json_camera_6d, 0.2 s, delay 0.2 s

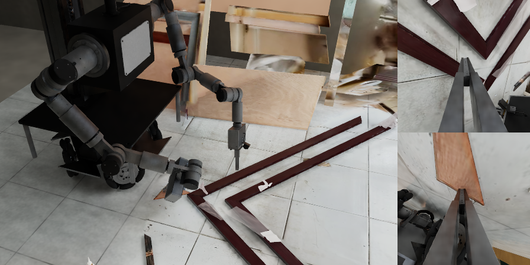R -141 242 1673, -42 42 81, -19 83 -52, 0. L 162 145 1678, 2 98 19, -29 19 -94, 0. Camera 1166, 0 -83 -56
{"right": {"position": [-0.141, 0.242, 1.673], "rotation": [0.889, 0.370, 0.270, -0.186, 0.830, -0.525], "gripper": 0.000}, "left": {"position": [0.162, 0.145, 1.678], "rotation": [0.956, 0.040, -0.290, -0.292, 0.187, -0.938], "gripper": 0.000}}

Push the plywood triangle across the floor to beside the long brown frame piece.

{"right": {"position": [-0.123, 0.203, 1.642], "rotation": [0.888, 0.373, 0.267, -0.196, 0.834, -0.516], "gripper": 0.046}, "left": {"position": [0.162, 0.145, 1.678], "rotation": [0.956, 0.041, -0.290, -0.293, 0.189, -0.937], "gripper": 0.000}}
